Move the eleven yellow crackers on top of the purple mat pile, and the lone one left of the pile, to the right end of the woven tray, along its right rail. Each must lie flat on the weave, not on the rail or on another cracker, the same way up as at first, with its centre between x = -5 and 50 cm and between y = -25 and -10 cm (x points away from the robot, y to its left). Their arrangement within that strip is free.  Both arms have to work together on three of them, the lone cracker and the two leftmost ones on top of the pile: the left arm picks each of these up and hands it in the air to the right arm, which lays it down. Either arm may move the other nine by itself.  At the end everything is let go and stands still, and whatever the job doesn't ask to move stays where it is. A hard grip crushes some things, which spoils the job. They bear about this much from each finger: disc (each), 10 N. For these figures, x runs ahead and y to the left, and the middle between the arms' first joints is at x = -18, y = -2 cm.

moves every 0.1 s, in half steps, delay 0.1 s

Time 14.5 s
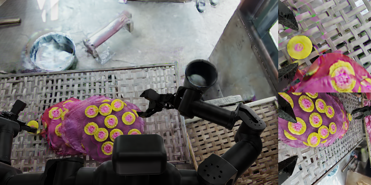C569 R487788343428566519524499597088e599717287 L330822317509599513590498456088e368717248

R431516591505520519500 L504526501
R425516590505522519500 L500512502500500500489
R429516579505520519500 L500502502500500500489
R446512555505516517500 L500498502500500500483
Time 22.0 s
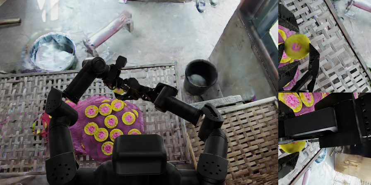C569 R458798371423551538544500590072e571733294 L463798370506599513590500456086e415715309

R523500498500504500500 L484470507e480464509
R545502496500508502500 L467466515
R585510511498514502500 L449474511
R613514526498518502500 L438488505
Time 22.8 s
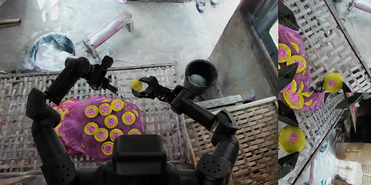C569 R491804382430550551560503580072e583733288 L442793362509599511588497452088e396709301

R612548570498520502500 L416528402494518499500
R606554569500520502500 L422536399494520497500
R576558554500516502500 L438540412494520497500
R554562540498512500500 L450542426494518497500
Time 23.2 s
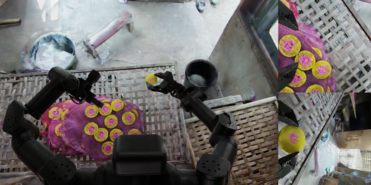C569 R512814395436549559570505571072e579735288 L426800344513599507581494441088e380707288

R522550522498506500500 L474538451496514497500e473486469
R506538511 L483536471496510499500e486488485
R497518508502502502511 L492518490498506500500
R495510505500502502511 L494506497
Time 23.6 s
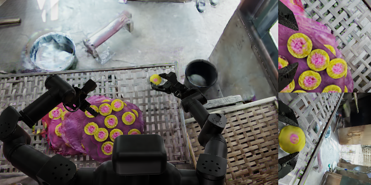C569 R516822397438550561572505569073e570738290 L423806337515599503575490435088e376706282

R493502503500500500509 L496500501
R495498503 L496500499
R497496504 L496500499
R497496504 L496500499
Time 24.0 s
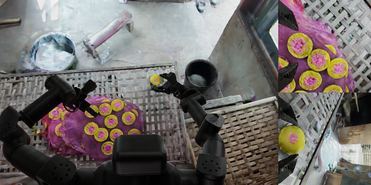C569 R516823397438550560572505569082e568739290 L423806338515599503576490435088e375706282

R499496504
R499496504
R498496502
hold
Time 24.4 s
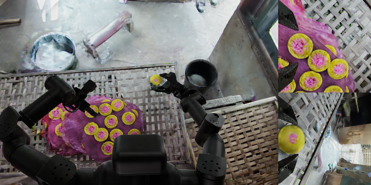C569 R516823398438550561572505569082e568738291 L422806338515599503576491435088e375706282

hold
hold
hold
hold
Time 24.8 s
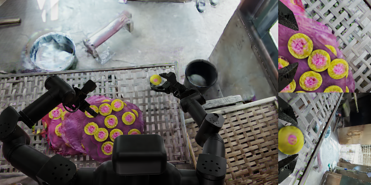C569 R515822398438550561572505569082e568738290 L422806338515599503576491435088e375706282

hold
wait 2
R496482497500500500506 L500512500
R493464495500500500506 L498524500
R472438475502494502505 L499532496
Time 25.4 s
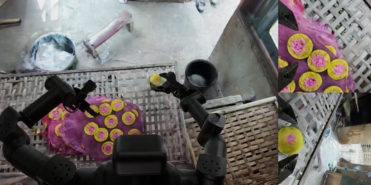C569 R514819398438550561572505569085e573737289 L422808338515599504576491435088e375706282

R451424457502488500500 L501532496498502500500
R427424441502484500500 L503526496
R416428436502482498500 L502520498
R407436431504480499500 L502510500498500500489
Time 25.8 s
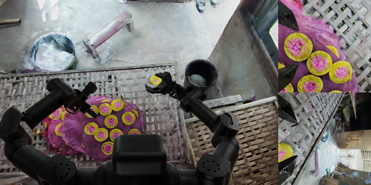C569 R502806387434551555566504575088e585733286 L422813337515599503575490435088e376708282

R403438430504478501500 L502502500498500500489
R403450430502478500500 L500498500500500502483
R400452434504480499500 L500498500500500502488
R408460443504482499500 L504494501500502500493
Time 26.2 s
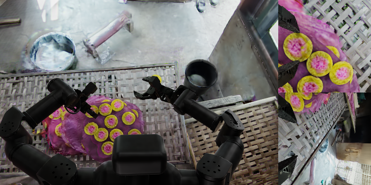C569 R483796373427550547555501584088e587731287 L422813337514599502576490435074e377708283

R413466450502480500500 L504494499
R440478473502484500500 L502488498
R454482486502488500500 L500480500
R476492496502494500500 L499470504
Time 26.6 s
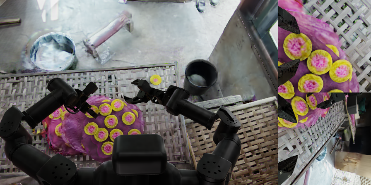C569 R470792366423550539545500589088e585730290 L422811337515599502575490435072e376707283

R490496498 L499466504
L499478504
L499490504
hold
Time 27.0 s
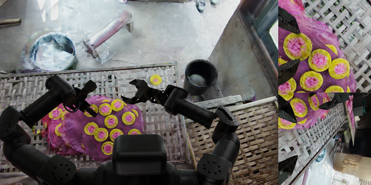C569 R469791366422550538544500590088e584730290 L422807337515599502575490435072e376706283

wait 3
L508488514502496500500
L518476525502494500500
L545472559504490503500
L565474582506488503500
